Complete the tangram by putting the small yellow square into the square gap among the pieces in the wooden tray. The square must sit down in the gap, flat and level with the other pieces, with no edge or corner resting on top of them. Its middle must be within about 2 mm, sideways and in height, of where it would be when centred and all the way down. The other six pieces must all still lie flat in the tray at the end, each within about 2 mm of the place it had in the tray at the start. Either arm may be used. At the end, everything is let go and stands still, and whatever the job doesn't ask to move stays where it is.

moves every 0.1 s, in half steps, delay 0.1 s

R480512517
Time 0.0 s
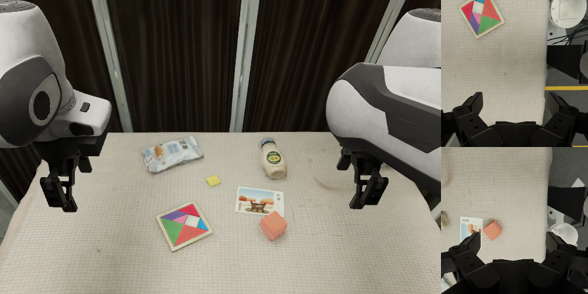C544 R564623347499600502499502400085e564539227 L438624344500600499500499400085e438539226

R462522532
R448532547
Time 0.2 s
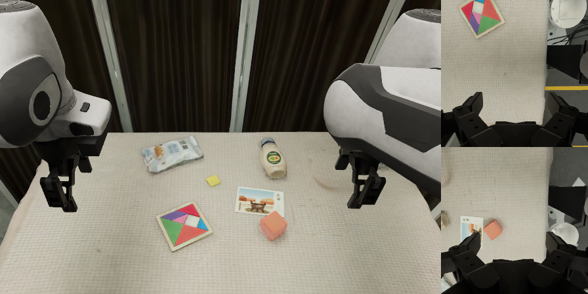C544 R562624349499600502499502400085e564538229 L438624344500600499500499400085e438539226

R449532549
R452528546
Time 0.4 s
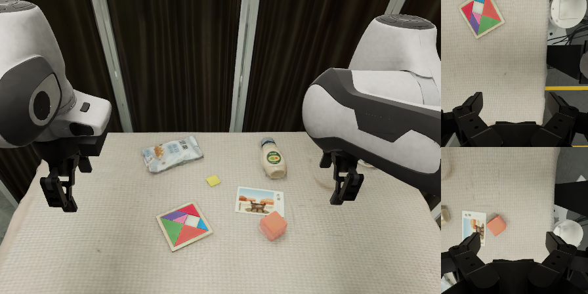C544 R556628355499600502499502400085e563535237 L438624344500600499500499400085e438539226

R468518528
R469520529
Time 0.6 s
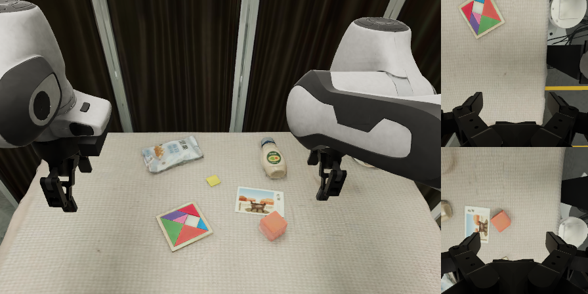C544 R551631358499600502499502400085e563534242 L438624344500600499500499400085e438539226

R464524536
R448534547499500498500
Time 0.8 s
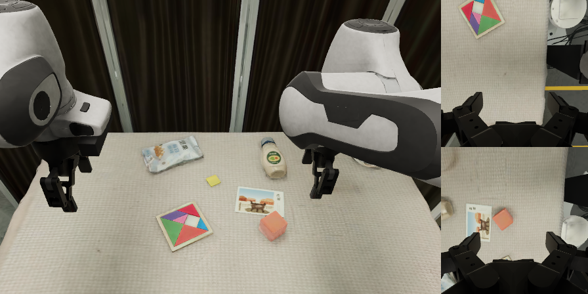C544 R550632360499600502499502400085e563533245 L438624344500600499500499400085e438539226

R465524530
R472518530
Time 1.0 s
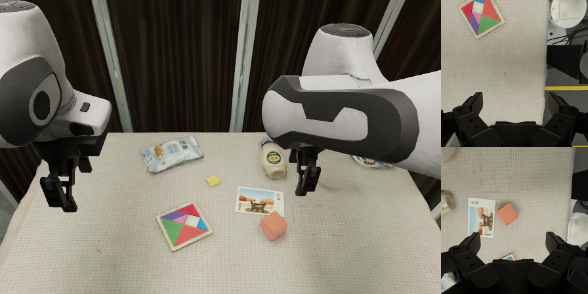C544 R543637365499600501499501400085e562532252 L438624344500600499500499400085e438539226

R467522533
R449538546
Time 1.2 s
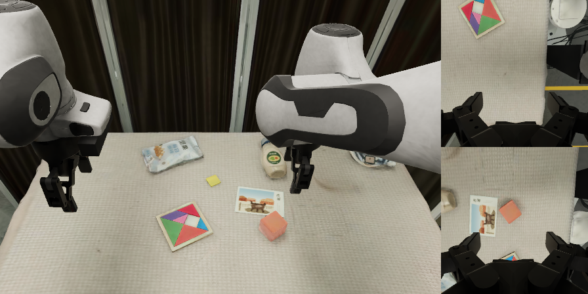C544 R541638368499600502499502400085e561531258 L438624344500600499500499400085e438539226

R466528532
R474520529
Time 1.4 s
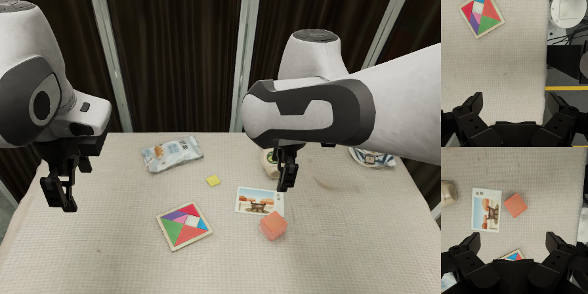C544 R535643372499600501499501400085e560531263 L438624344500600499500499400085e438539226

R466520532
R448538544
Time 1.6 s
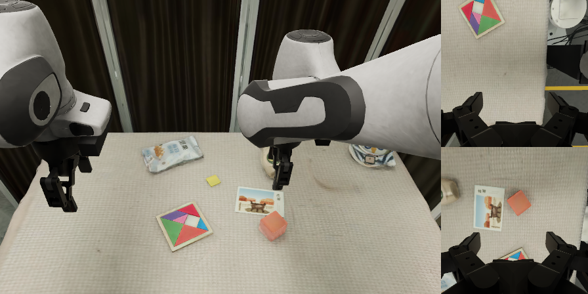C544 R533643374499600501499501400085e559531269 L438624344500600499500499400085e438539226

R467530533
R475524530499500498500
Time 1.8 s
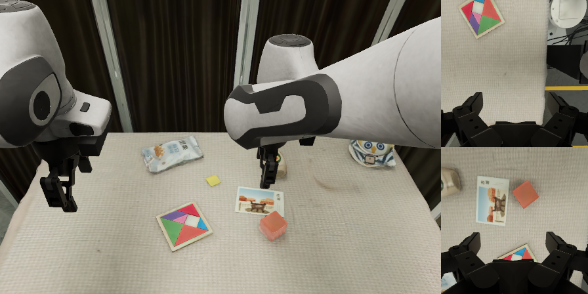C544 R528648378499600501499501400085e558532274 L438624344500600499500499400085e438539226

R469522532
R450540543
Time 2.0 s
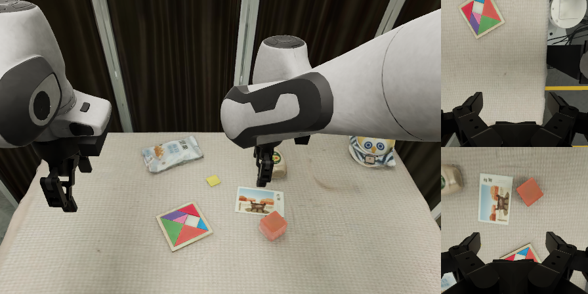C544 R525649381500600501499501400085e557533280 L438624344500600499500499400085e438539226

R469530532
R474524529
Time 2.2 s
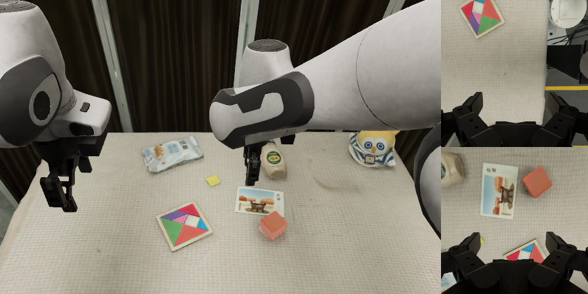C544 R521653384500600500499500400085e556534284 L438624344500600499500499400085e438539226

R466524532
R453540541
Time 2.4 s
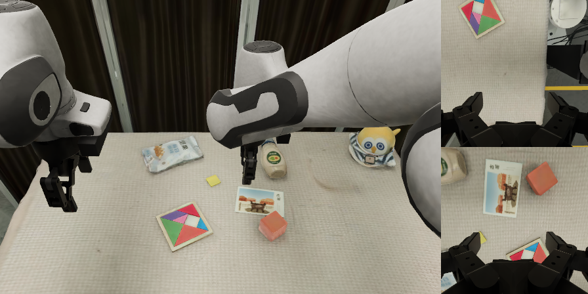C544 R518655387500600501499501400085e555536290 L438624344500600499500499400085e438539226

R469534532
R481518526
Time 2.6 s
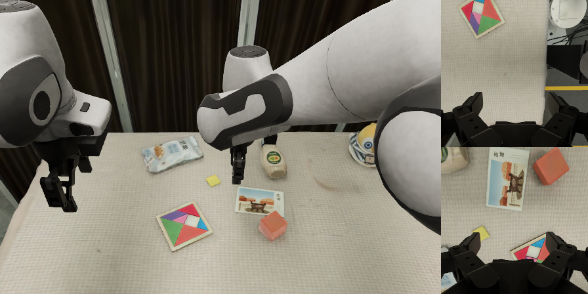C544 R514661391500600500499500400085e554538295 L438624344500600499500499400085e438539226

R481510518
R477520519
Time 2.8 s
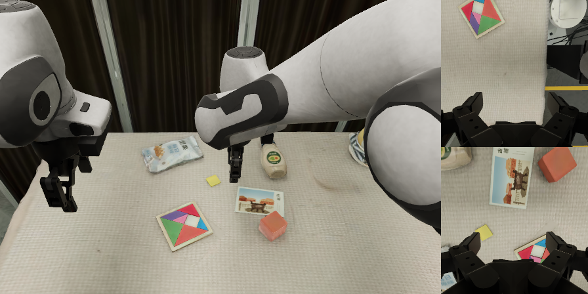C544 R512661393500600501499501400085e553540298 L438624344500600499500499400085e438539226

R483522517
R487512516
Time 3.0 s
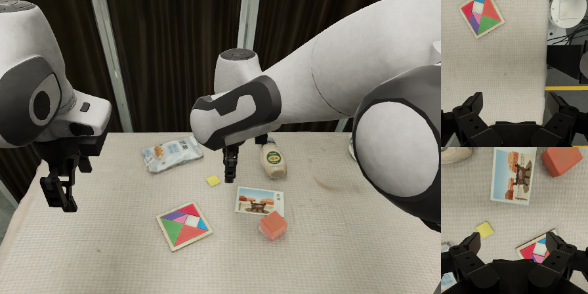C544 R510663394500600500499500400085e553541300 L438624344500600499500499400085e438539226

R489508513
R490510510
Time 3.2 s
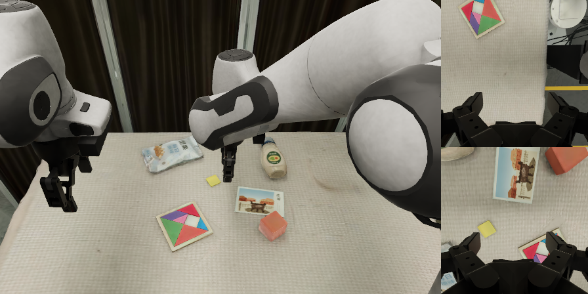C544 R509664395500600500499500400085e552542301 L438624344500600499500499400085e438539226

R491512509
R493508510
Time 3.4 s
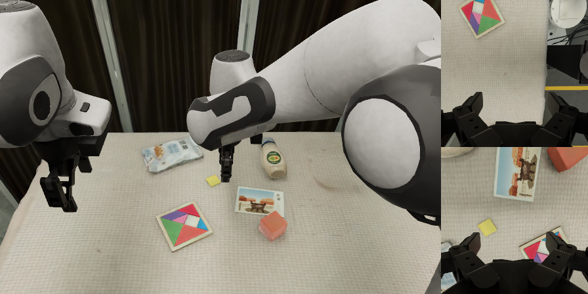C544 R508665396500600500499500400085e552542303 L438624344500600499500499400085e438539226

R491508511
R493506507
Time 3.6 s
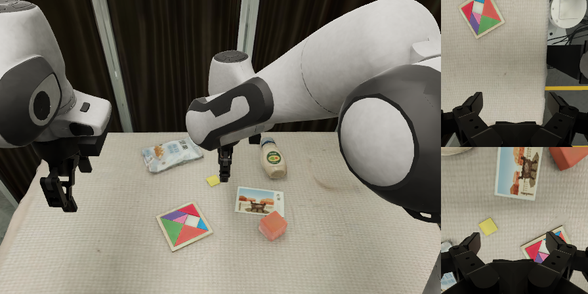C544 R507666397500600500499500400085e551543304 L438624344500600499500499400085e438539226

R498504504
hold
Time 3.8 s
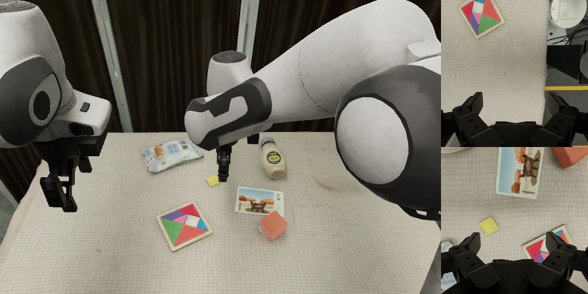C544 R506666397500600500499500400085e551543304 L438624344500600499500499400085e438539226

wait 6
R498508511497492500491
R493514522497484500491
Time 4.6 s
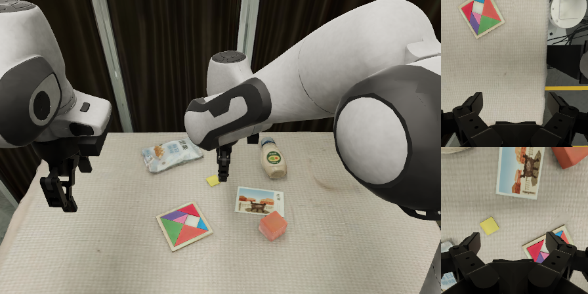C544 R507666397500600500501500400082e551544305 L438624344500600499500499400085e438539226

R489526537498474501484
R489530543500468500490
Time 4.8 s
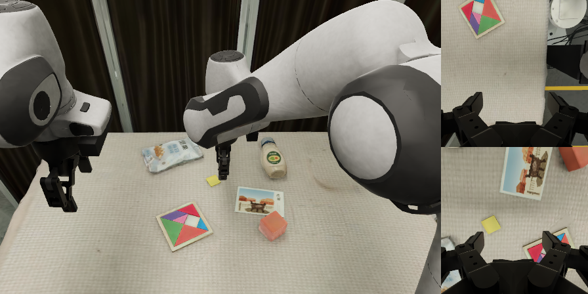C544 R506668400500600500508500400075e551546308 L438624344500600499500499400085e438539226

R490534541500468500484
R489536540500468500491
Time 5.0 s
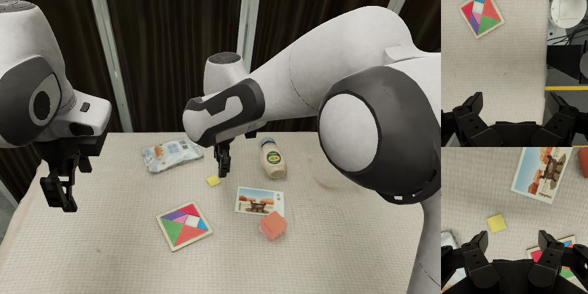C544 R505672405501600500523500403064e550550313 L438624344500600499500499400085e438539226

R489538533498468501484
R493536527498472501491
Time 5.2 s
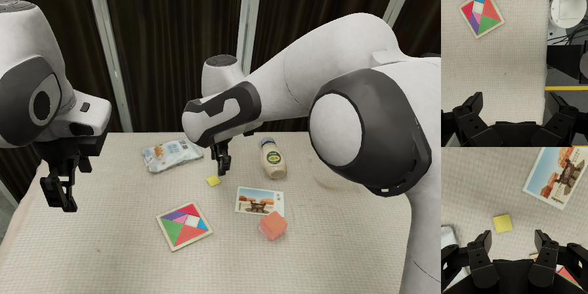C544 R503676409501600500535500406055e549553317 L438624344500600499500499400085e438539226

R494526519500480503493
R496522512501488502500
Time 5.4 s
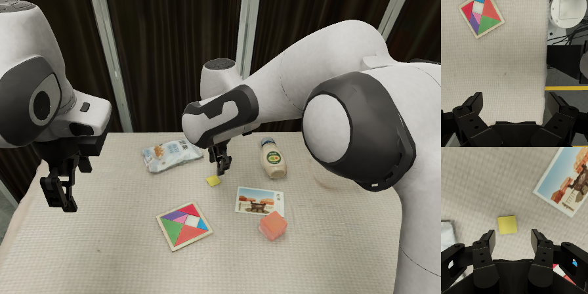C544 R503679411500600499542499409048e549556320 L438624344500600499500499400085e438539226

R497520507500492500500
R498522504500494500500
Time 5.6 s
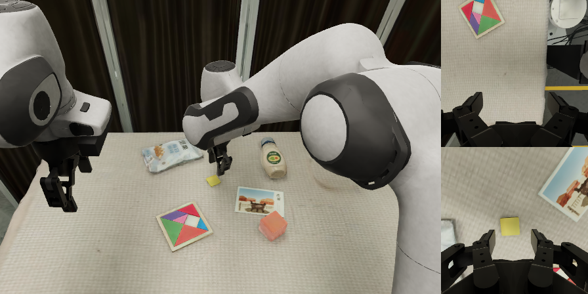C544 R503681411501600500544500410048e549557321 L438624344500600499500499400085e438539226

R497518507
R497514507501496502500
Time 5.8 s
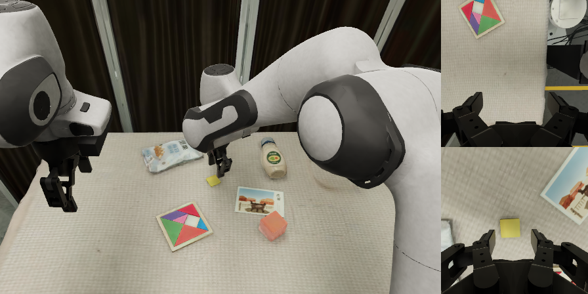C544 R503683412500600500546500411048e549558322 L438624344500600499500499400085e438539226

R499514506498494501500
R498516504
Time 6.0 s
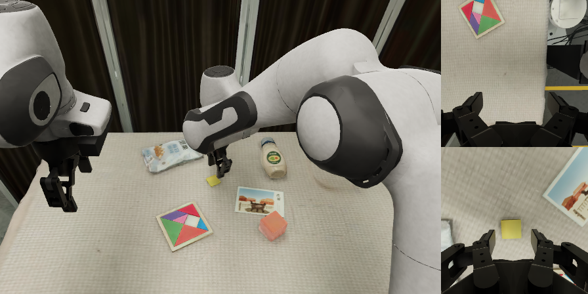C544 R503684412500600500547500412048e549559323 L438624344500600499500499400085e438539226

R498516504500496500500
R500508503
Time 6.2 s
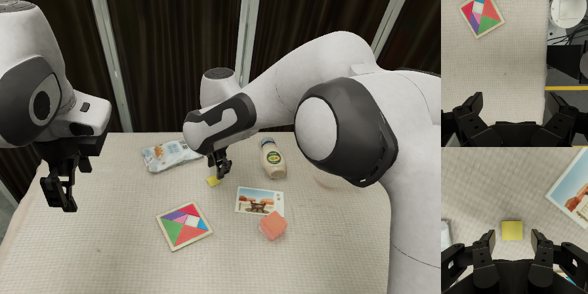C544 R503686412500600499548499412048e549560323 L438624344500600499500499400085e438539226

hold
hold
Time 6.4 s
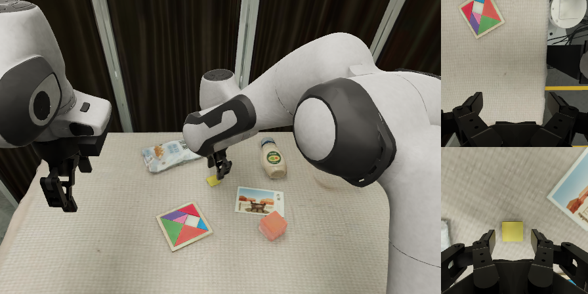C544 R502686413501600500549500413048e549561324 L438624344500600499500499400085e438539226

hold
R498514501
R498524501
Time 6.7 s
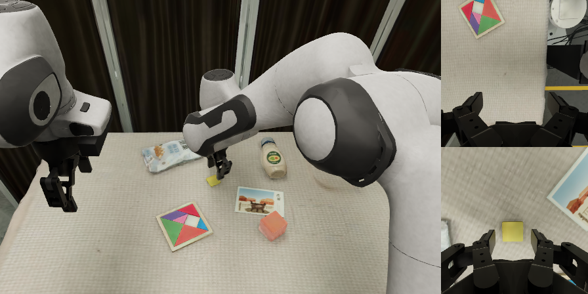C544 R502687413501600500549500413048e549561324 L438624344500600499500499400085e438539226

R498530501
R500522503
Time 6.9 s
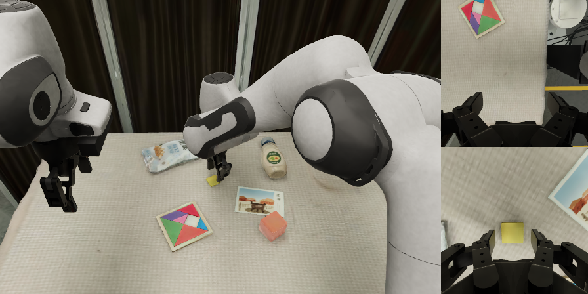C544 R502690412500600500549500413048e549562325 L438624344500600499500499400085e438539226

R498514501
R498512501
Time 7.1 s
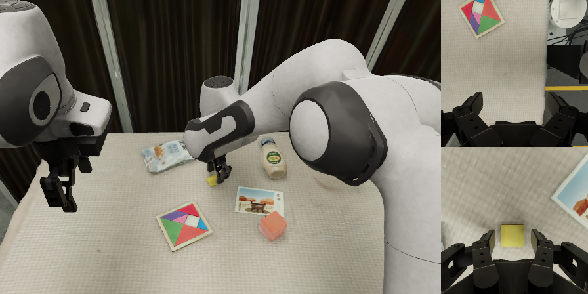C544 R502691413500600500549500413048e548563326 L438624344500600499500499400085e438539226

R500516500
R501516502
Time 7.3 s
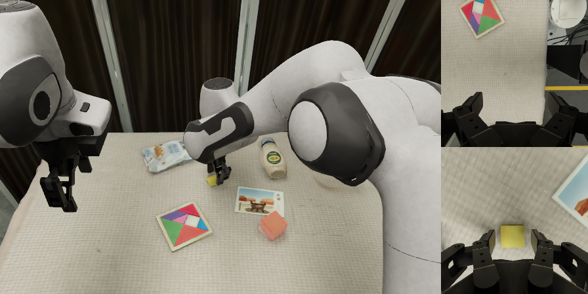C544 R502693412500600500549500413048e548564326 L438624344500600499500499400085e438539226

R500514503
R498506501
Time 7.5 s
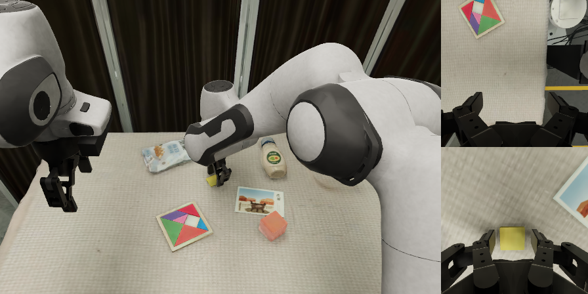C544 R502694412500600500549500413048e548565327 L438624344500600499500499400085e438539226

hold
hold
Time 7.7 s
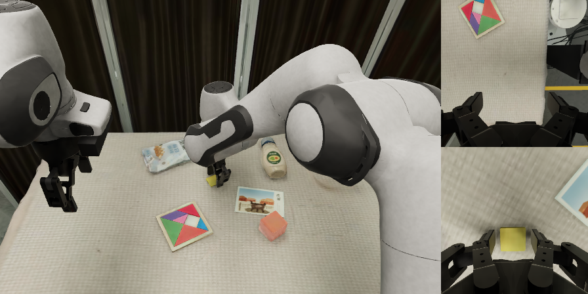C544 R502695412500600500549500413048e548565327 L438624344500600499500499400085e438539226

hold
hold
R500500500500500500460
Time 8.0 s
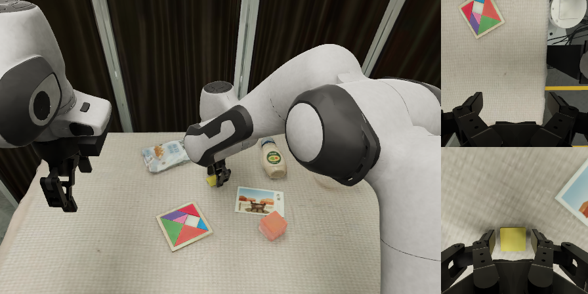C544 R502695413500600500549500413048e548565327 L438624344500600499500499400085e438539226

R500498500500500500460
R500500500500500500460
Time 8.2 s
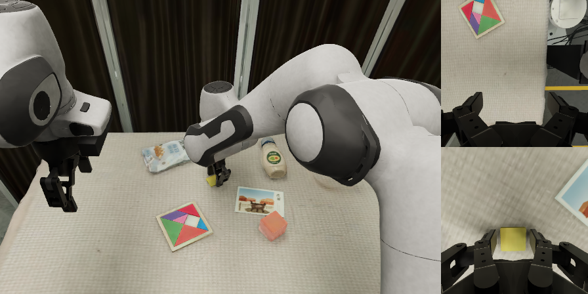C544 R502695413500600500549500413040e548565327 L438624344500600499500499400085e438539226

R500500500500500500464
R500502500498500501468
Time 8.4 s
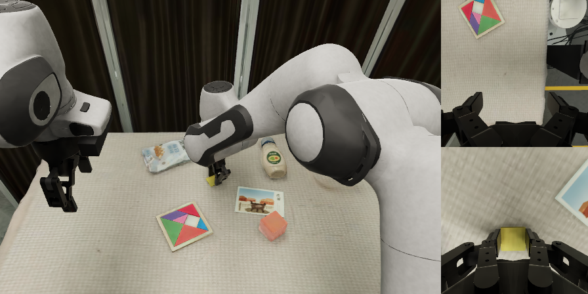C544 R502695413500600500549500413032e548565327 L438624344500600499500499400085e438539226

R500500500498500501468
R500500500500500500468
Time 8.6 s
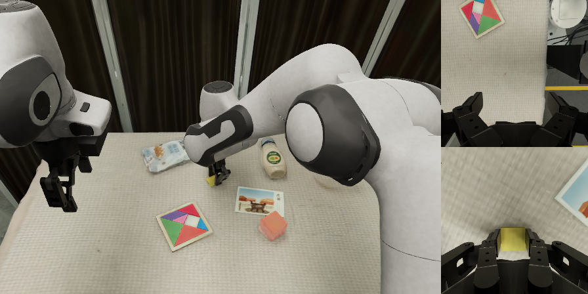C544 R502695413500600500549500413032e548565327 L438624344500600499500499400085e438539226

hold
hold
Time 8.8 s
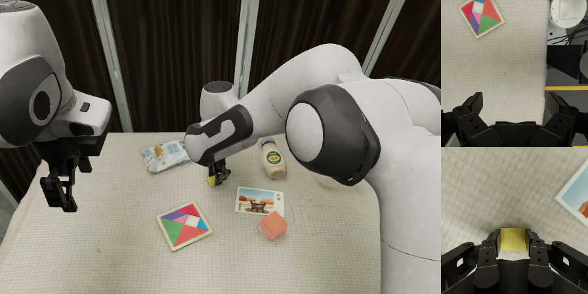C544 R502695413500600500549500413032e548565327 L438624344500600499500499400085e438539226

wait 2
R498484497
R497468492500498500490
R490452473503482500490
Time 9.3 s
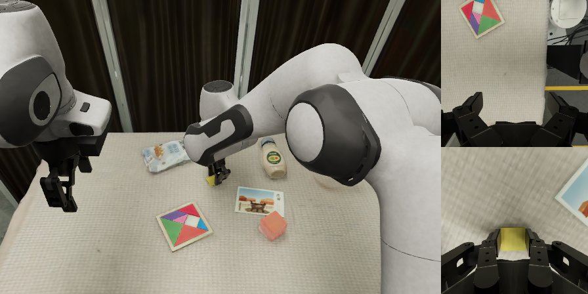C544 R502693413500600500549500413032e548564326 L438624344500600499500499400085e438539226

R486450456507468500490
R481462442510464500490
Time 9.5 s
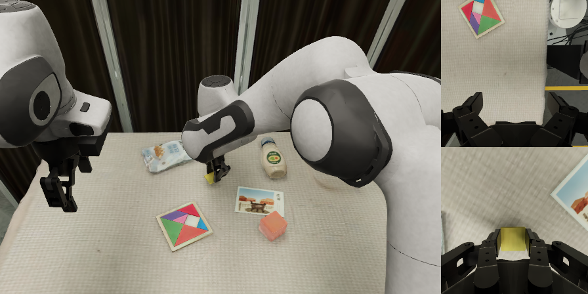C544 R500688410500600501557501418029e548560323 L438624344500600499500499400085e438539226

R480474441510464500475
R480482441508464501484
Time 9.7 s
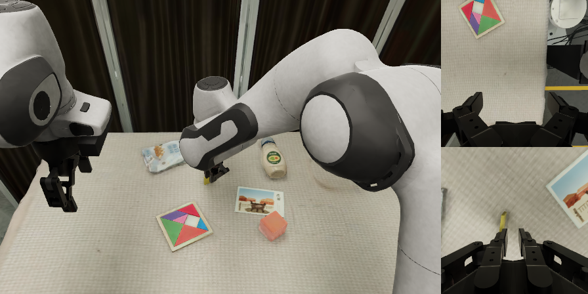C544 R498684404500600505568504426012e549555319 L438624344500600499500499400085e438539226

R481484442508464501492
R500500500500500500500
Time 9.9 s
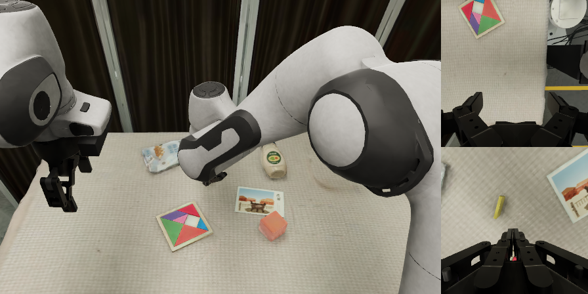C544 R495683398499600508577506437002e549552315 L438624344500600499500499400085e438539226

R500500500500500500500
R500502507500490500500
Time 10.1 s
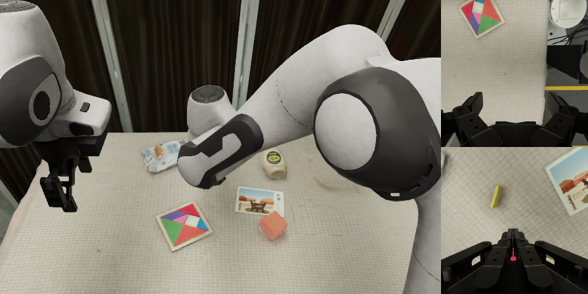C544 R495682397498600509577507437002e549550314 L438624344500600499500499400085e438539226

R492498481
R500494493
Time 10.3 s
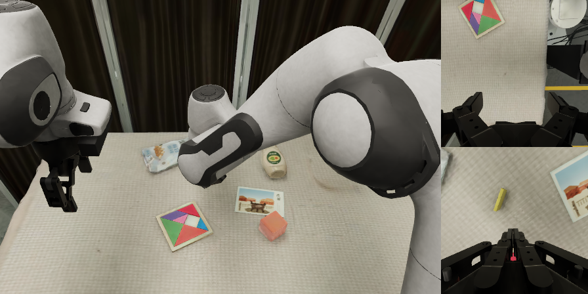C544 R494683396498600509579507440002e549551314 L438624344500600499500499400085e438539226

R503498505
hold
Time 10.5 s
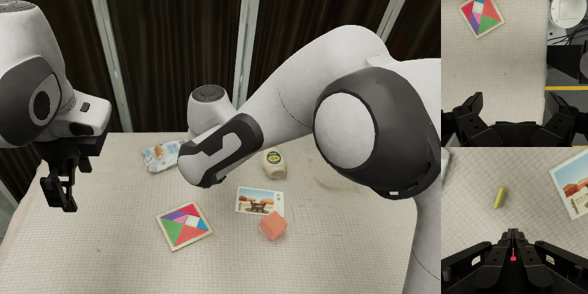C544 R495682397498600509579507439002e550551314 L438624344500600499500499400085e438539226

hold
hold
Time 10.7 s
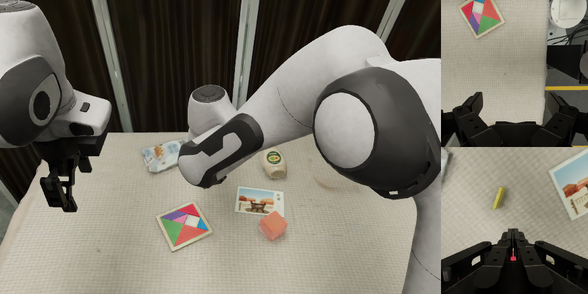C544 R495682397498600509579507440002e550551314 L438624344500600499500499400085e438539226

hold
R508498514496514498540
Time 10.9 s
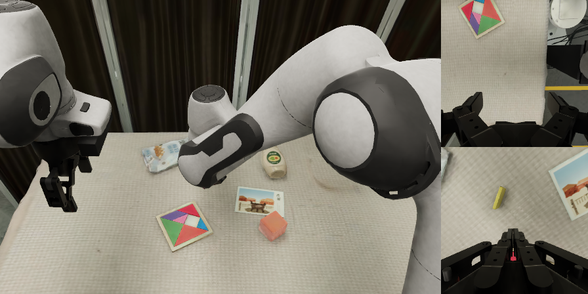C544 R495682397498600509579507440002e550551314 L438624344500600499500499400085e438539226

R514496527493528497540
R519500543492532499540
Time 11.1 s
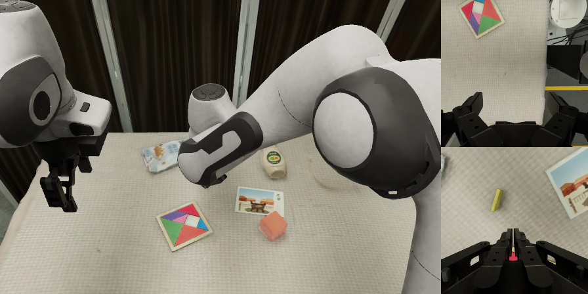C544 R496682399499600507573505431013e549552315 L438624344500600499500499400085e438539226

R518508546490534500535
R518514539490534500527
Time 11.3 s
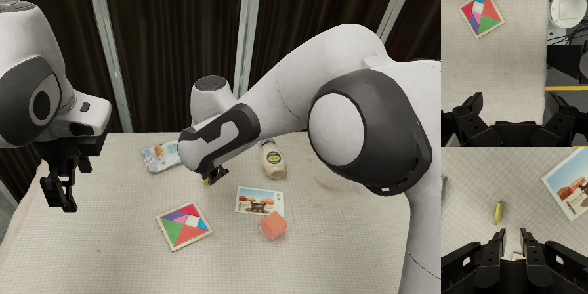C544 R498682402500600504566503425025e549553317 L438624344500600499500499400085e438539226

R513510535492532499519
R504514517497516500511
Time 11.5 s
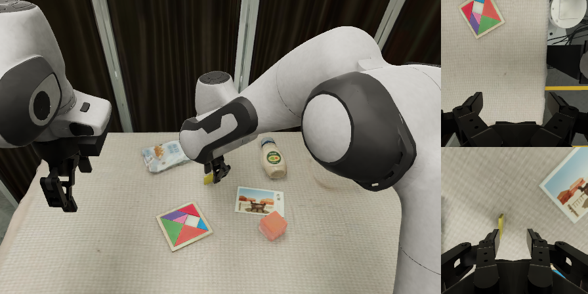C544 R500684407500600500553500415045e549557320 L438624344500600499500499400085e438539226

R500520507
R501528502
